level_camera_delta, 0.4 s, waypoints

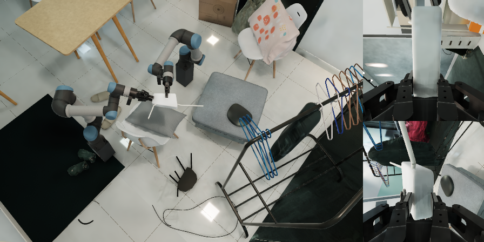R -220 1612 985, 94 33 -11, -33 94 4, 29. L -107 1620 1004, -3 0 -100, -1 100 0, 27. Camera 2529, 0 90 45, 100 0 0

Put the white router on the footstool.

R488496501500500500540 L500500500500500500473
